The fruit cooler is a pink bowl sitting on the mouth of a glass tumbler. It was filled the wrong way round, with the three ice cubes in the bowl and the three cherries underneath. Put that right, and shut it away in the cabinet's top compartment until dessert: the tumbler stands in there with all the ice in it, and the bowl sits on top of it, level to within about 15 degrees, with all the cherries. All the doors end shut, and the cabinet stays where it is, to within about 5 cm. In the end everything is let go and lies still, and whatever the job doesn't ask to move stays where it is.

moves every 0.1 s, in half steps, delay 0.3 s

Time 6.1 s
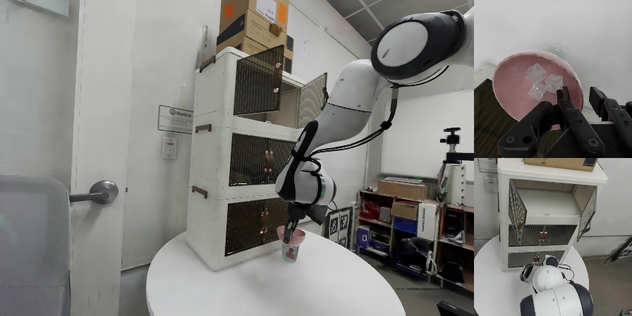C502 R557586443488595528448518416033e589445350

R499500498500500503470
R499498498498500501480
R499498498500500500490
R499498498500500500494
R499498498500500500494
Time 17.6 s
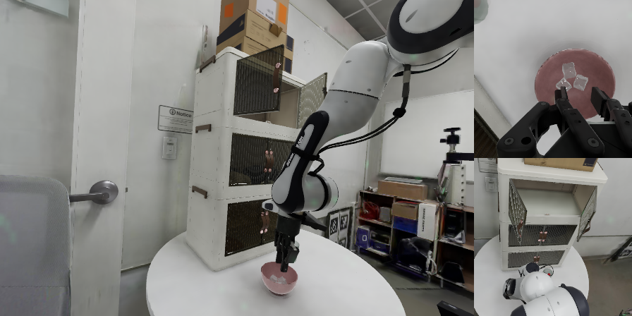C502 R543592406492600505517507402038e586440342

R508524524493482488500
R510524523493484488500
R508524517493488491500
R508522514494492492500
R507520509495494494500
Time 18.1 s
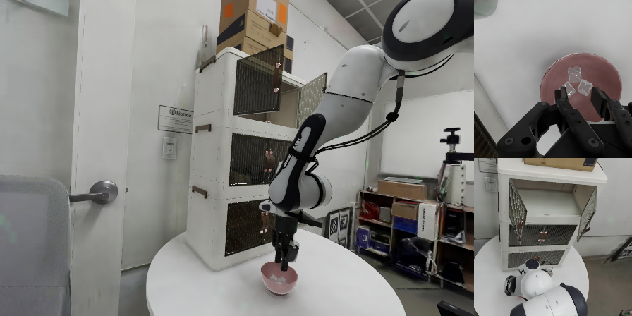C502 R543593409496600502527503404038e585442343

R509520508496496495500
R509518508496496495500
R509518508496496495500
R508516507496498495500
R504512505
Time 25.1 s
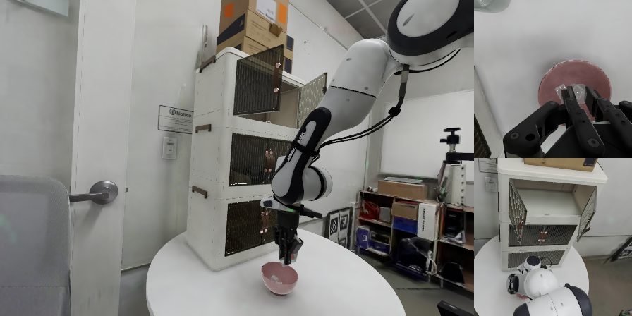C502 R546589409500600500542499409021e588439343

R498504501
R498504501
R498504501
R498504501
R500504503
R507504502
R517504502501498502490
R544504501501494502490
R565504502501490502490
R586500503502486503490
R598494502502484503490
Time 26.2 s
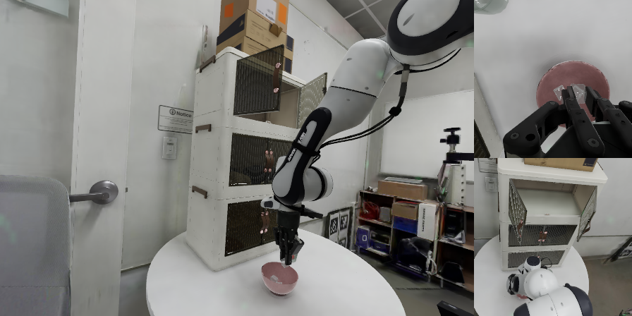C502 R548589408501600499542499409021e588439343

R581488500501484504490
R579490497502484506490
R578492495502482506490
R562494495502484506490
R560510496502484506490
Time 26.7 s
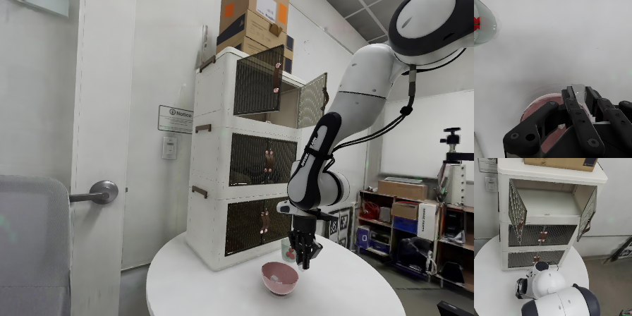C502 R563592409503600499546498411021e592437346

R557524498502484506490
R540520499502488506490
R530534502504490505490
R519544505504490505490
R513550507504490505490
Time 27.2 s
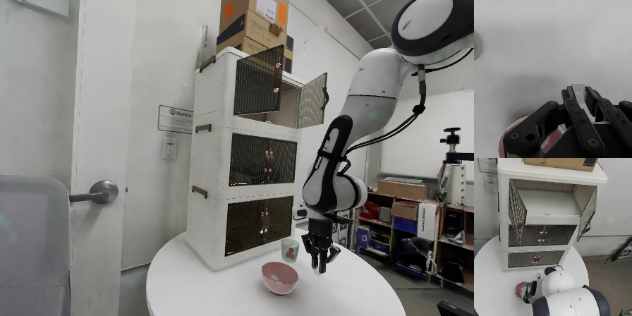C502 R576594407502600498553497415021e597436349

R509554508504492505490
R504550512504494505490
R500542516504496505490
R496536518504496505490
R493526521504496505490
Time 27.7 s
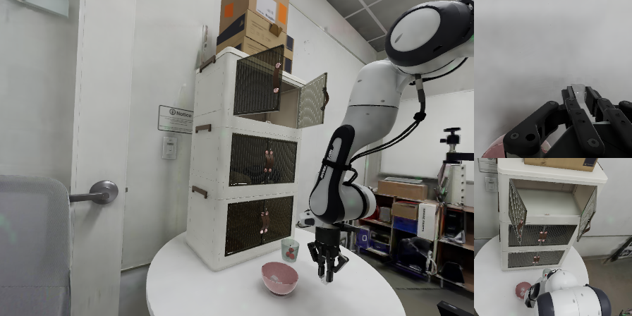C502 R581601406502600498555497417021e599439353

R492524519504496505490
R492524519504496505490
R492526519504496505490
R492522519504496505490
R492520519504498505490
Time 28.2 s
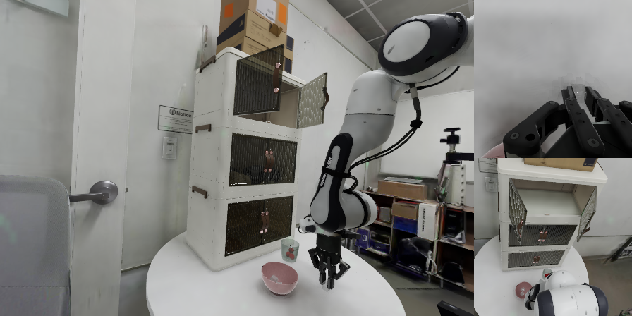C502 R581605406502600498556497417021e598443356

R492518519504498505490
R494514518504498505490
R494512518504498505490
R494510518504498505517
R494510518504498505517
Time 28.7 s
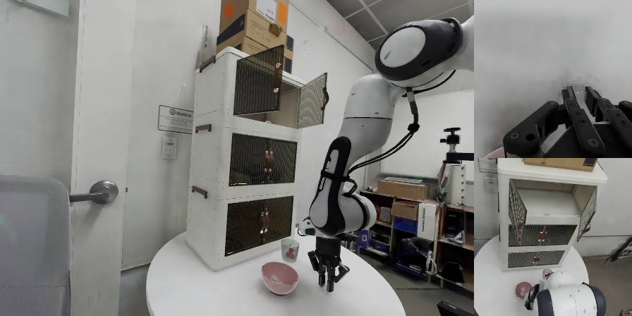C502 R581607406503600498556497417021e597445357

R494510518504498505517
R495510514502498506509
R496508508
R498504504
hold
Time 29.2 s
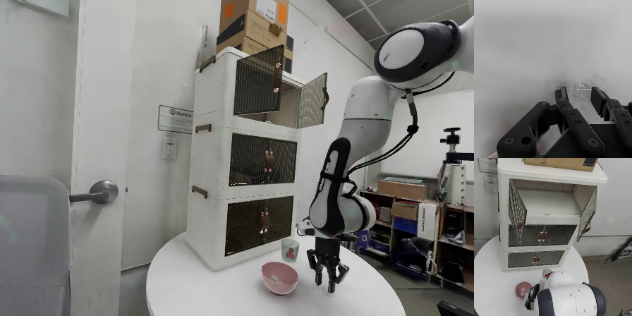C502 R581608407501600500557499418038e597445358

R497496500
R496496498
R498496497
R500496497
R502496499
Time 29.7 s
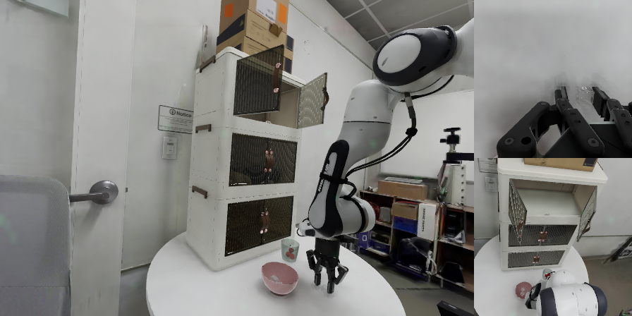C502 R580609408500600500557500418038e598446359

R502496499
R502496499
R502496499
R502496499
R502496499
R502496499
R502496499
R502496499
R502496499
R503498498
R503498498
R503500495
R502500496
R502500496
R502494499
R502488499
R500474500
R499462498
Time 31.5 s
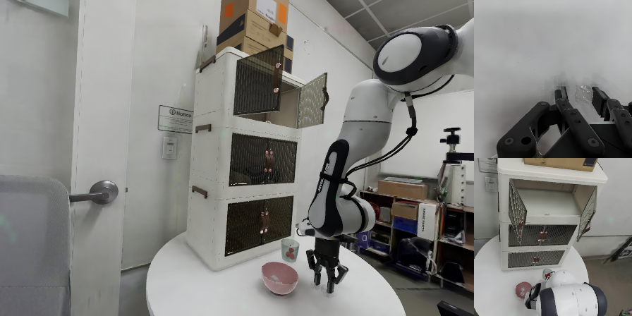C502 R580609408500600500557500418038e598446359

R498448497499506498500
R495438494497512500500
R488438491496526498500
R484440490497536500500
R479448489497544500500
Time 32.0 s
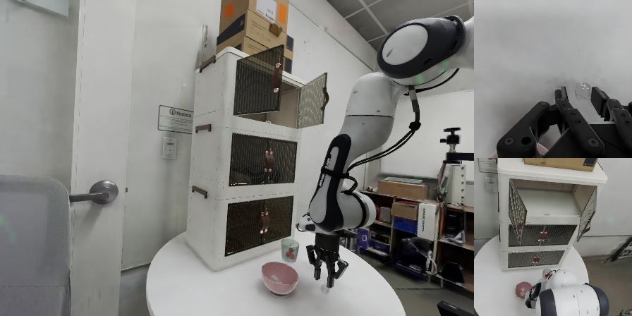C502 R580604409500600501557501418038e599443356

R476456488497548500500
R471468489494552499500
R467476493494554499500
R455486497496554498500
R445494505497554500500
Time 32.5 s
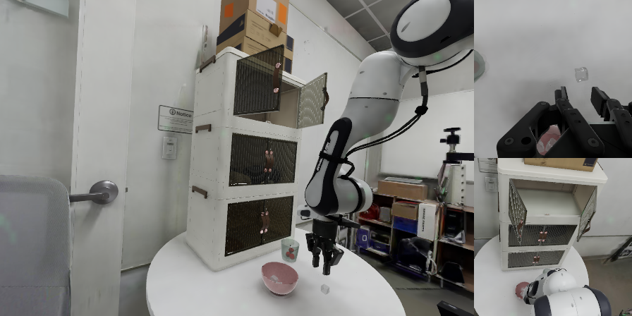C502 R577594409500600502537502407038e598436349

R435502508497554500500
R432508510497554500500
R430514514498554497500
R431520519498554497500
R431526519498554497500
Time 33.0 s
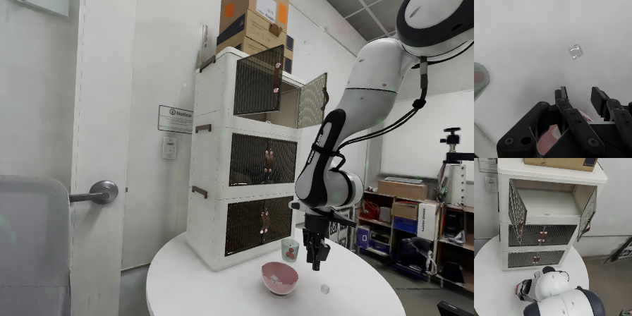C502 R568590407499600501505501400038e594434343

R432528520498556497500
R432528520498556497500
R430528521498554494500
R435530521498548494500
R439530520499542496500
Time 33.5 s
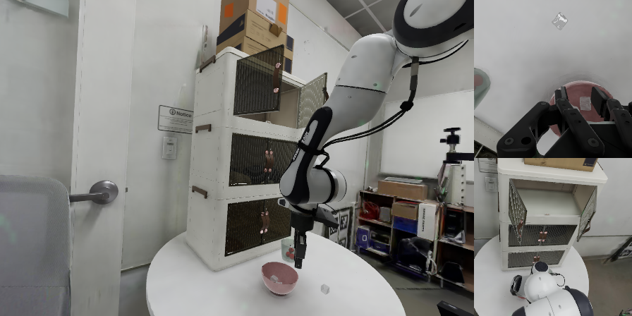C502 R556589407498600501472500404038e587437339

R451532518499534496500
R471530518498524497500
R478528517498518497500
R480528516496514495500
R478526514496512495500
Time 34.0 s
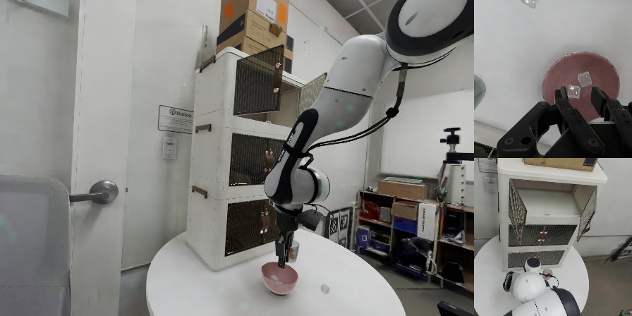C502 R544591408498600501448500415038e582442337

R477528513499512496500
R479528512499510496500
R482530509499508496500
R482530509499506496500
R487528510499504496500
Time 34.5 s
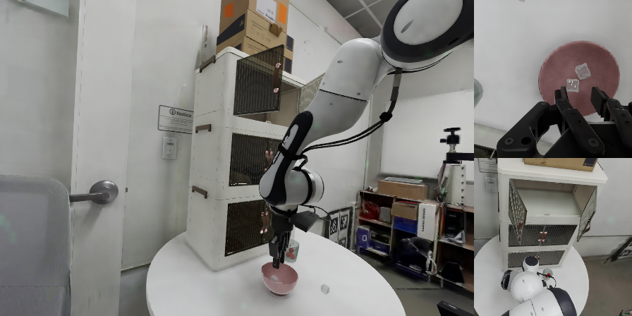C502 R541592408498600501442499419038e580444337

R491526512498504497500
R496524511
R497522512
R499520511
R497520510
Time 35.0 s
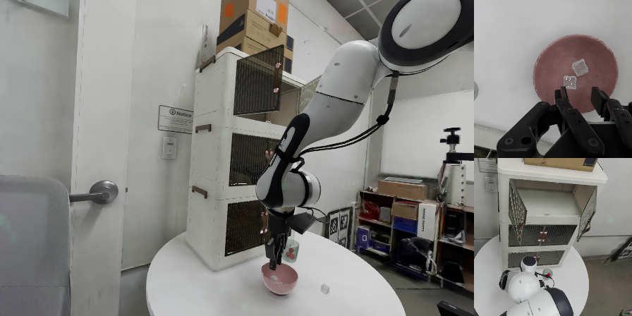C502 R539593408498600501441500420038e578446337

R497518510
R499514508
R499510506
R500502503
hold
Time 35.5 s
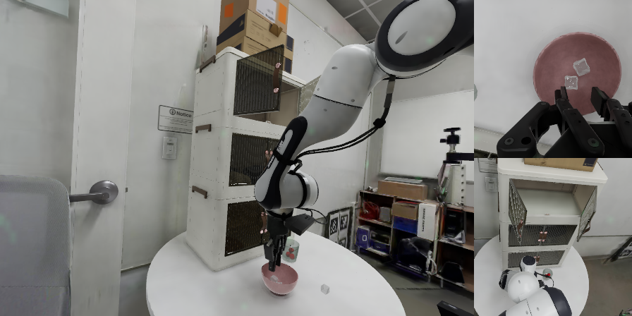C502 R538595409499600500440500420038e577447337

R500496497
R500496497
R502496496
R502496496
R502496496
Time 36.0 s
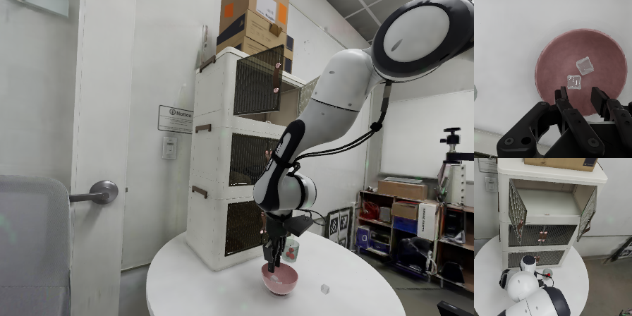C502 R538596410500600500439500421038e576449338

R502496496
R502496496
R502496496
R497500500500502500500
R491504502
R492512503500508500500
R492520503500512500500
R495530504500512500500
R497538505500512500500
R496544508502508499500
R496546511502506499500
R493546513
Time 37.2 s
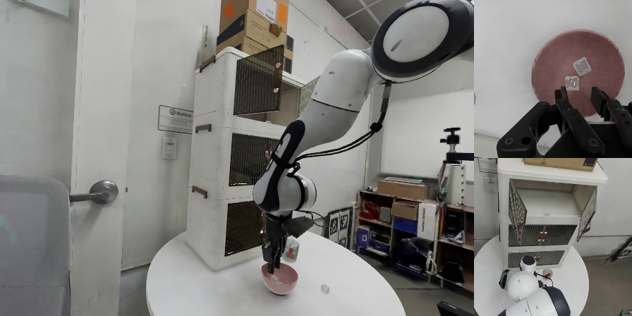C502 R538597409500600499435499424038e576450338

R491544515
R490540513
R488538514
R488534514505502503500
R490530516505502503500
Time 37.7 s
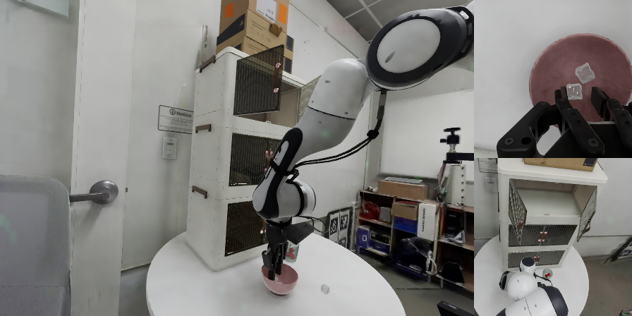C502 R539602409501600498434499425038e575453340

R490524516505502503500
R491520517505502503500
R496518511505502503500
R502516506507502502500
R502516506507500502462
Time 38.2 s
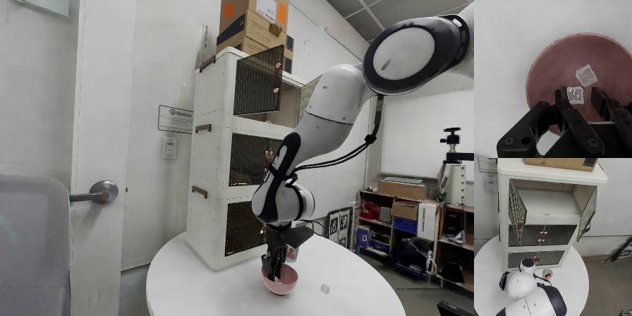C502 R539605408501600497433499426038e575455341

R502516506507500502462
R501516507507500502466
R501514507507500502476
R501514507507500502479
R501514507507500502479
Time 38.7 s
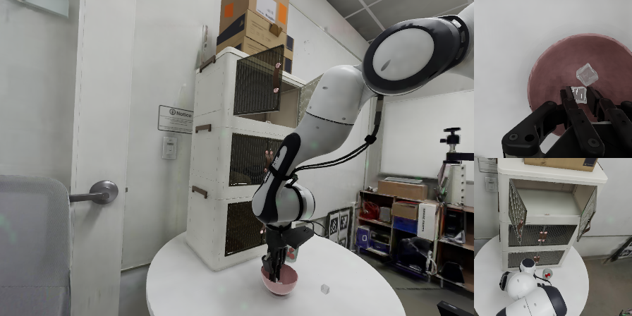C502 R539605408501600497433499426023e575455341

R502514506504500502479
R502514503
R502514503
R502514503
R502514503
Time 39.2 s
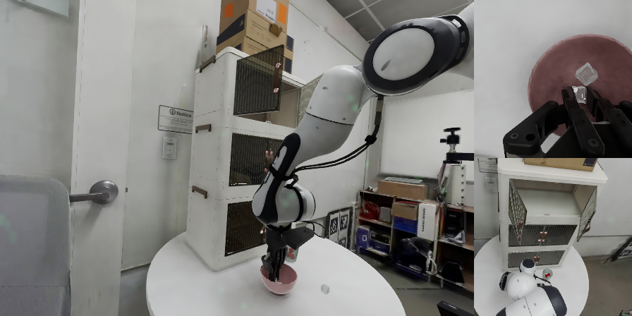C502 R539605409500600499432499427021e575455341

R509510498
R513506495
R513492495
R513480495
R512454493
R512430493
R508410494
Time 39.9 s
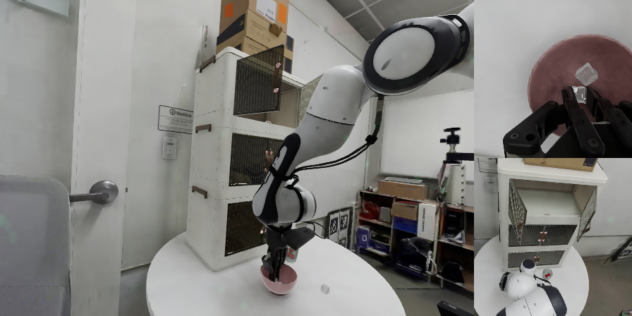C502 R539605409499600499432499427021e575455341

R507400489
R503412490
R501428492495498497490
R504450492496498495490
R507468489496500495490
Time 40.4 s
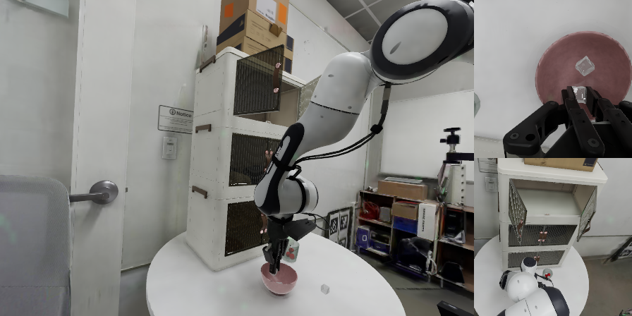C502 R539597410498600502432500426021e576450338

R510480487495500494490
R512484486495502494490
R511482489495502494490
R510482490496502495490
R507482492
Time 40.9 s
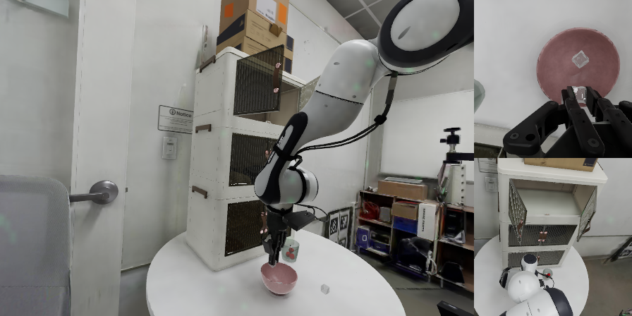C502 R538591411498600501433499426021e578446336

R504484492
R503490495
R502496496
hold
hold
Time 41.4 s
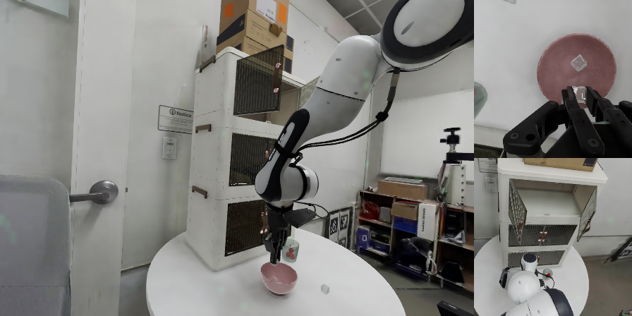C502 R539589410500600500433500426021e578444335

R498504501
R497502502
R498502504
R498502504
R498502504
R498502504
R498502504
R506502501
R516504498502502499490
R540504489502508499490
R560504483502512499490
R579500474501516502490
R589496468502518503490
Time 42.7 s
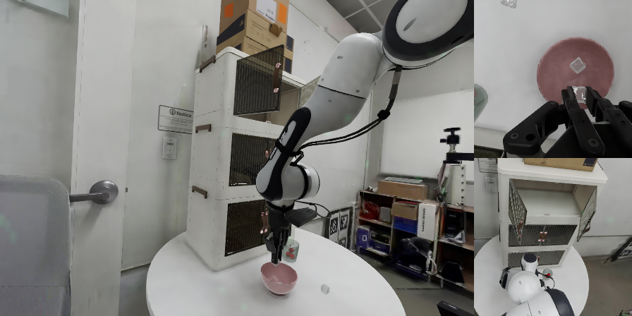C502 R540589409500600499432500426021e579443335

R573492471502516506490
R575494469502516506490
R577498468502518506490
R557498476502512506490
R554516478502510506490
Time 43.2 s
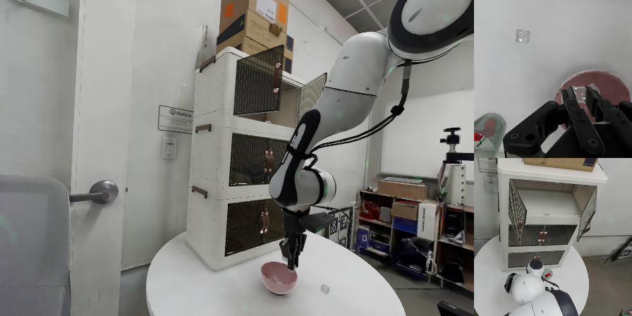C502 R554591405503600499426501433021e581440335

R549530482502510506490
R542548485502510506490
R534556491502508506490
R522556498504504505490
R514554505
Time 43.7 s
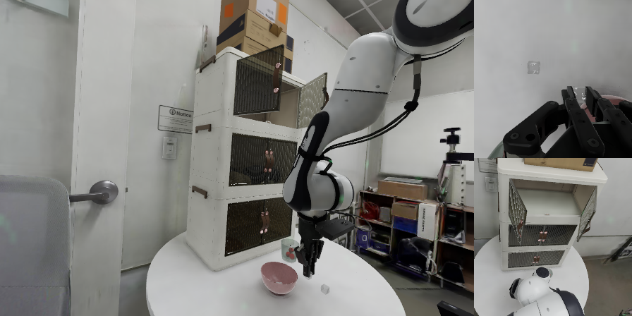C502 R565594400502600499420501440021e584438336

R506548508
R500542510
R497538512
R497530515
R495528517
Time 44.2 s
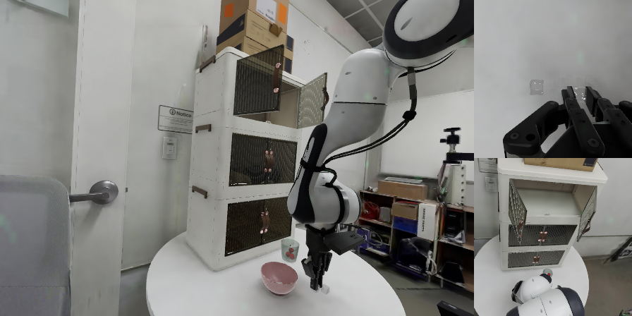C502 R569602398501600498418500443021e584442340

R495528517
R497530515
R497528515
R498526514
R497522515
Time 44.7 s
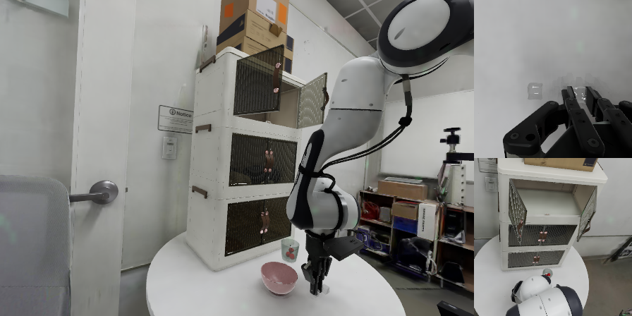C502 R569605398501600498418500443021e583444342

R497518515
R495514514504500502517
R497512512504500502517
R497512512504500502517
R499512511504500502509
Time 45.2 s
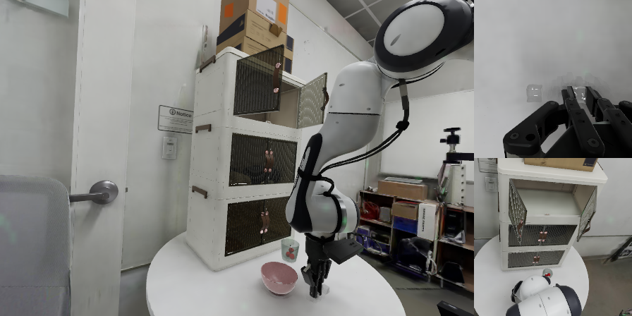C502 R569607398501600498418500443021e582446343

R501510507
R501506504
hold
hold
R497496500
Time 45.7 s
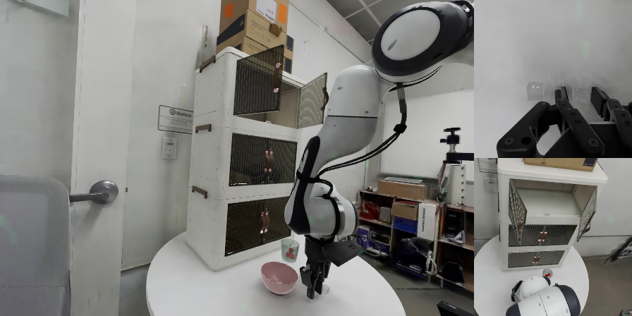C502 R569609399500600500418500443038e582447344

R499496498
R500496497
R500496497
R500496497
R500496497
R500496497
R500496497
R500496497
R500496497
R500496497
R500496497
R500496497
hold
R502498496
R502498496
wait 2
R500496500
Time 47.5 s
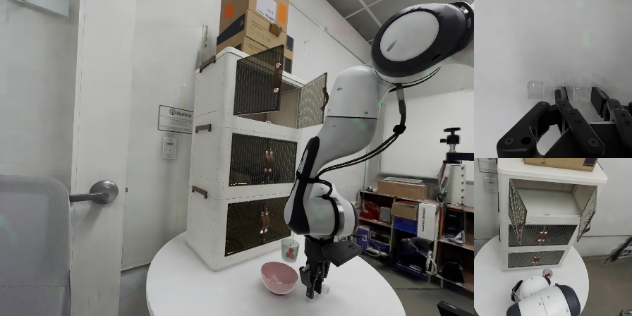C502 R569609400500600500418500443038e582448344

R500490500
R500474500
R500460500
R496442501499508498500
R494428499497514500500
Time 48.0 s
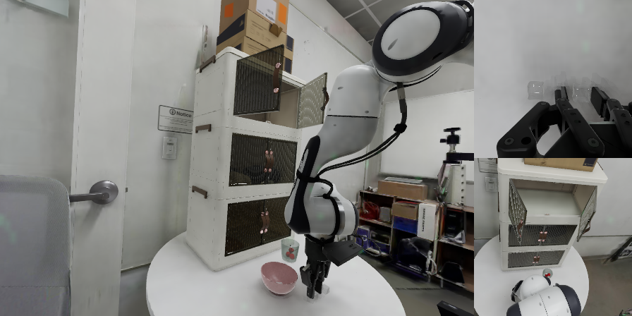C502 R569608399500600500418500443038e582447344

R486426498496526498500
R480426498494536499500
R470442498496546498500
R463458498496550498500
R454478500495554497500
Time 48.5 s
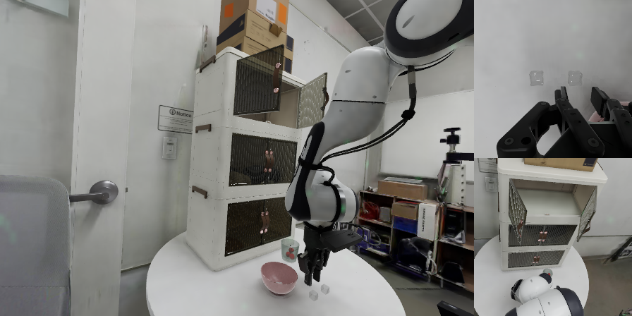C502 R567598401499600502413500450038e583441338

R447494503496554495500
R440504511496556495500
R435512518496556495500
R439520522498550494500
R444526526498544494500
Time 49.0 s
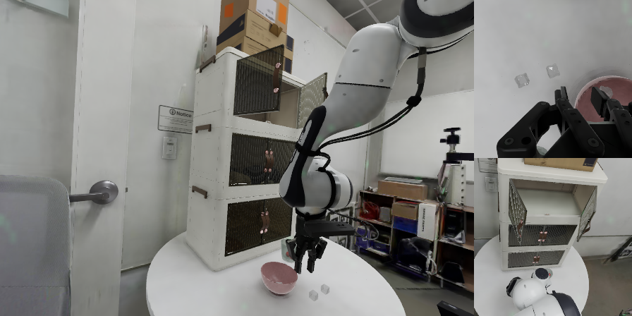C502 R559590399498600501402498480038e582437331

R453528524499536496500
R460530524499528496500
R469528522499520496500
R473526521498516494500
R475524520498512494500
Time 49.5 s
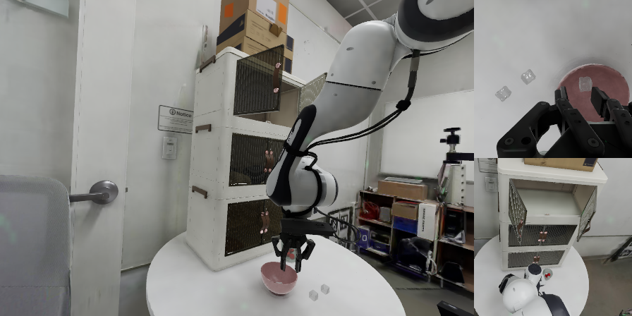C502 R548591400498600501400498508038e578440328

R479520519499510496500
R479522519499508496500
R481524518499506496500
R484522515499504496500
R488520514498504494500
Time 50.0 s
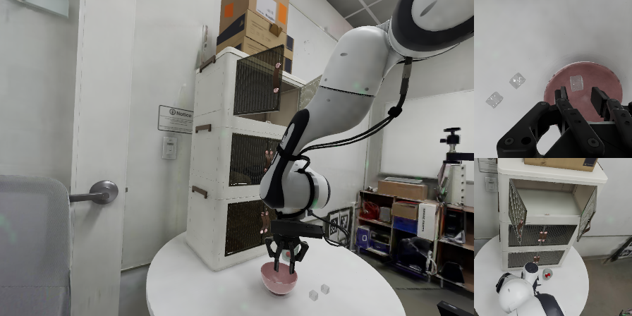C502 R544593401498600501401498515038e576443328

R491518512496504495500
R493516511
R496514511
R496514511
R497512512
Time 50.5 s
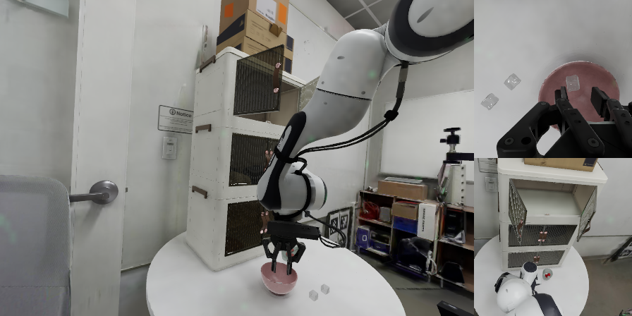C502 R542594402498600501401498517038e574445328

R497510510
R498506504
hold
hold
R502496499
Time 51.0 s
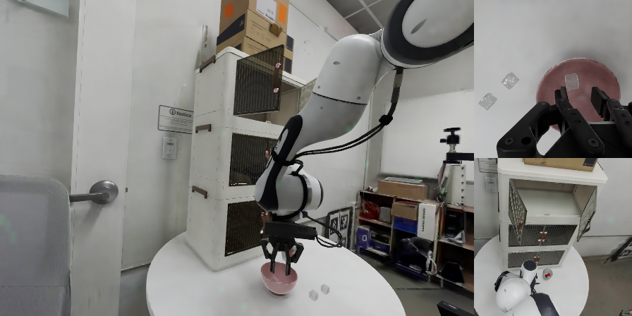C502 R542595403500600500402500518038e573447329

R502496499
R503496498
R503496498
R502496496
R502496496
R502496496
R502496496
R503498498500494500500
R503498498500490500500
R503502500500480500500
R501504502501470502500
R499512506500466503500
R498520507500466503500
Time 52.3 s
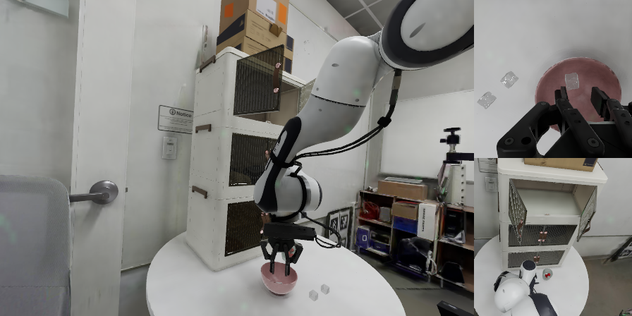C502 R542596404501600500401501516038e572448328

R496530508500474503500
R490536510502482503500
R489540511504488502500
R490544516504492502500
R491548517506494501500
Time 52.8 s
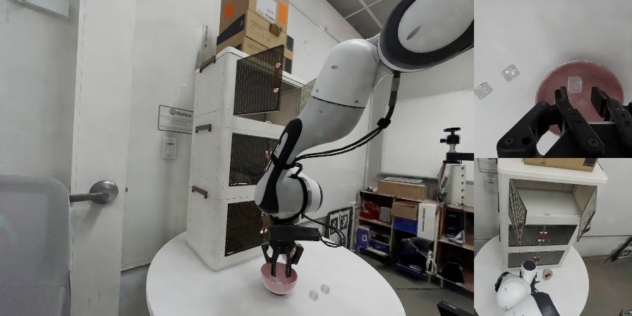C502 R542598403501600498400501500038e573449330

R490550520506496501500
R492548522507496502500
R492546522507496502500
R490538520505496503500
R490532520505498503500
